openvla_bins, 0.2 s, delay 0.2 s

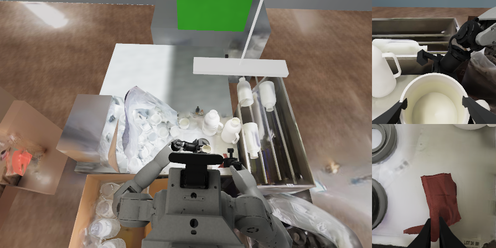R 313 275 1435, -8 -3 100, 100 -1 8, 9. L 138 169 1241, 94 18 30, -1 88 -48, 55. Camera 1521, 0 -47 -88

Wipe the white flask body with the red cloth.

126 126 119 137 112 107 0 128 128 128 128 128 128 41
